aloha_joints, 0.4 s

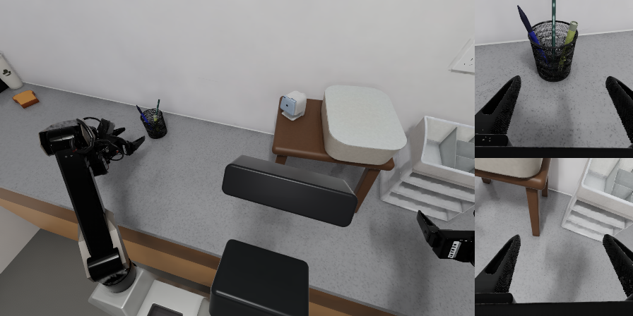R joints -20 51 -42 9 25 -21, 258 -344 316, 89 15 -43, 23 -96 16, 99. L joints 43 132 -43 -76 -53 8, 415 561 109, 96 -13 -24, -14 -99 -2, 98. Camera -46 -6 733, 59 19 -78, 30 -95 0
[0.742, 2.301, -0.742, -1.330, -0.920, 0.139, 0.99, -0.349, 0.894, -0.738, 0.165, 0.440, -0.358, 0.99]

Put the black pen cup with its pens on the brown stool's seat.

[0.724, 2.395, -0.864, -1.313, -0.896, 0.120, 0.99, -0.349, 0.894, -0.738, 0.165, 0.440, -0.358, 1.00]
